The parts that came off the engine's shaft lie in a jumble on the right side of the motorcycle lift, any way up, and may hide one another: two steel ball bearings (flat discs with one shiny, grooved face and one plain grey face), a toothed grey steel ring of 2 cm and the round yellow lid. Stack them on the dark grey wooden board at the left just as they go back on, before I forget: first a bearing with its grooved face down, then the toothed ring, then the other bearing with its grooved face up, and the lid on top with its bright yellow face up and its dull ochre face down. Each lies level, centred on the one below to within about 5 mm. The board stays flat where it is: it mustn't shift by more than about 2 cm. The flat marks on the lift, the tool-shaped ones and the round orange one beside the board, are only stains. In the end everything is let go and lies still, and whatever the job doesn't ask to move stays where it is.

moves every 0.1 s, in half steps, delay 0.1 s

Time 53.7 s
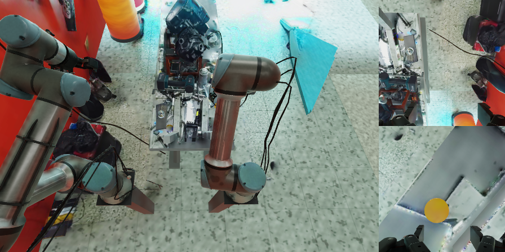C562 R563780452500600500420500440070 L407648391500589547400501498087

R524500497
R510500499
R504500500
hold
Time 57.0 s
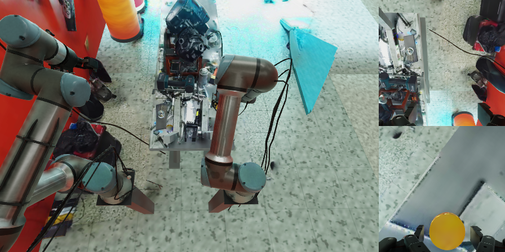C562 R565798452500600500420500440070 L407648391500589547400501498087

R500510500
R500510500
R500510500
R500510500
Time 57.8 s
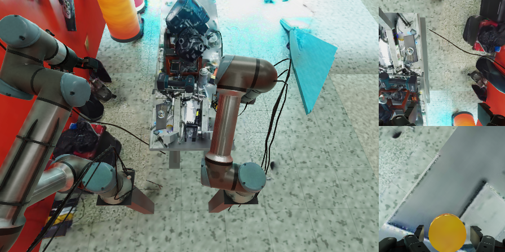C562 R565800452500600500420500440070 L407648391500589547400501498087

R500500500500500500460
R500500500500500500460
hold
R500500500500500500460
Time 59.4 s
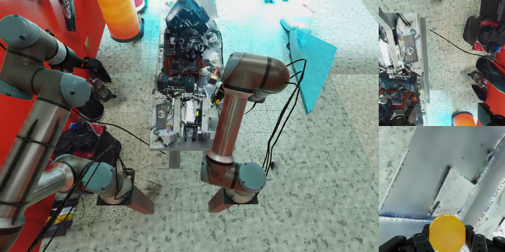C562 R557783452469595508412475459054 L407648391500589547400501498087

R452440503506538558490
R452440503506536560490
R450440503506534560490
R450440503506534560490
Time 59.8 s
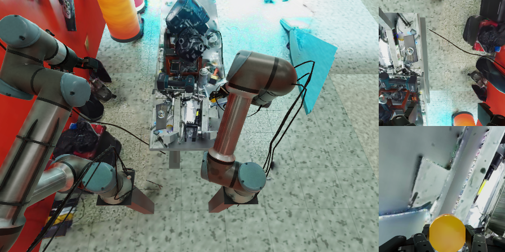C562 R551776452449584517416454472054 L407648391500589547400501498087

R448440503506532562490
R446440504506530562490
R444442502505528564490
R444444502505526564490
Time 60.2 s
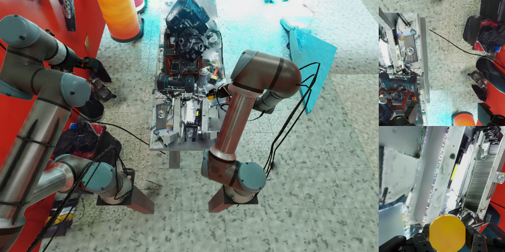C562 R543768453430566528429432482054 L407648391500589547400501498087

R442444502505522566490
R442444502503520566490
R442444500503516568490
R442444500503512568490
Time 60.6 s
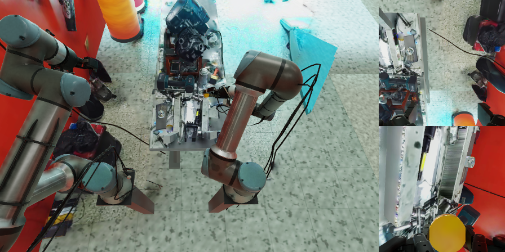C562 R536761453418544535448416486054 L407648391500589547400501498087

R440446500501508568490
R440446500501504568490
R439446498501500568490
R438446499501498568490
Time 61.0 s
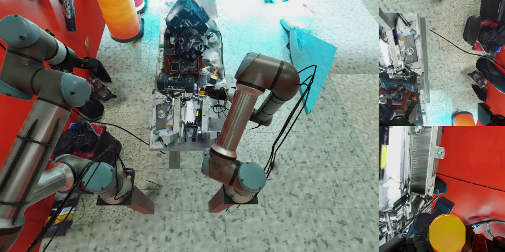C562 R528755454409519538474404486054 L407648391500589547400501498087

R438448499499494568490
R439448498497490569490
R439450498497486569490
R441452498497482567490
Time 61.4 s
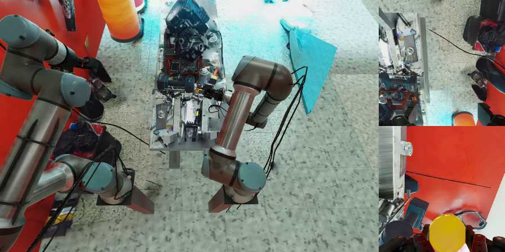C562 R521748454406493535503401487054 L407648391500589547400501498087

R441452496497478565490
R441454494495474565490
R455466495495480549490
R469478495497484532490
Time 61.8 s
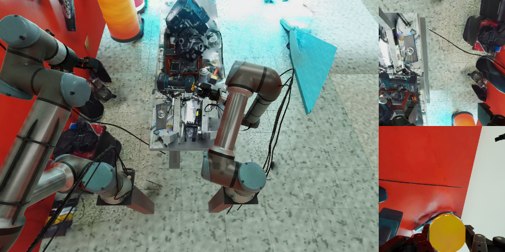C562 R515743454408472527526404489054 L407648391500589547400501498087

R484488498498492518490
R492494499499496510490
R496498498
hold
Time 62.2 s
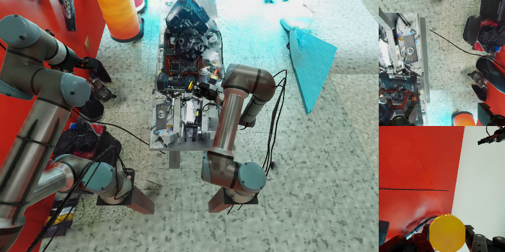C562 R513742453410465524534406491054 L407648391500589547400501498087

hold
hold
L505502506500500498500
L522506518497496492500
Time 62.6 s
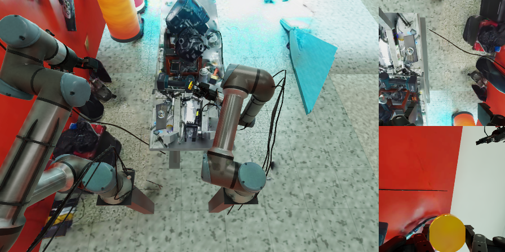C562 R513742453410464524535407491054 L407648391500589547400501498087

L547514541494494483500
L578522568489488471500
L611534595484484459500
L644548622477478450500
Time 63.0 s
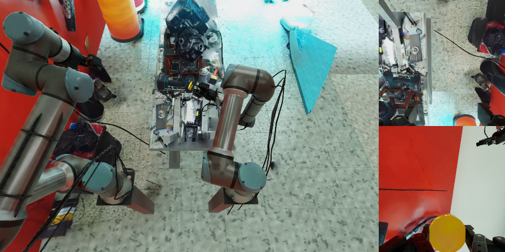C562 R512742453410464524535407491054 L415651398507590543401511493087

L672564643470472441500
L696582660461468434500
L656570626468474447500
L671584633462472442500
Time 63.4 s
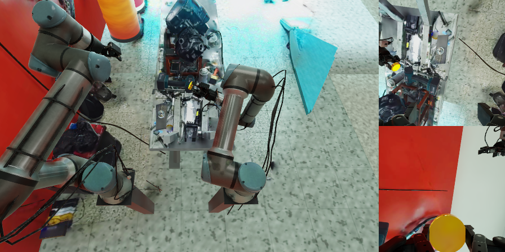C562 R513742453410464524535407491054 L433658414523591534407531480087

L684602640453468439500
L648584611461474450500
L668606621452470445500
L680628624444466442500
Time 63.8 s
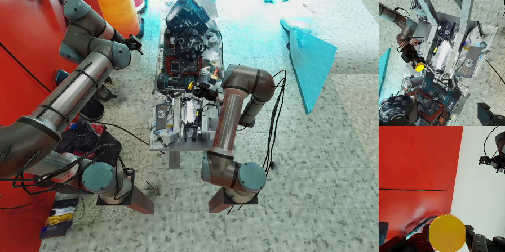C562 R513742453410464524535407491054 L453669428541589522419546463087

L645608597453474453500
L660632602442470448500
L665652599434468447500
L675678598421466442500
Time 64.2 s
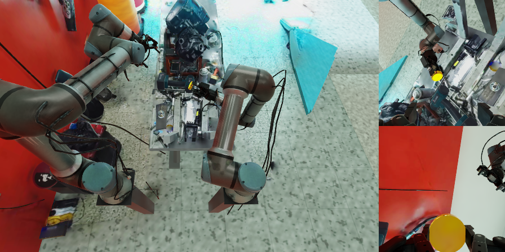C562 R513742453410464524535407491054 L475686443560580507439551440087

L639646576435472455500
L633658564431474455500
L626666553427474457500
L623682543421476456500
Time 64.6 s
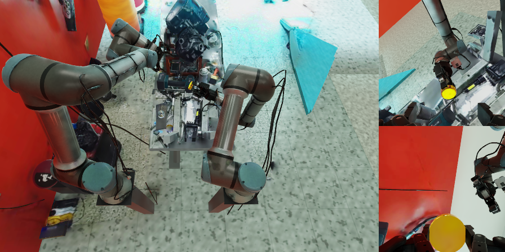C562 R513742453410464524535407491054 L490703451573568495455543422087

L616690532417476456500
L601686520417480460500
L581670506424482464500
L564648497433486471500
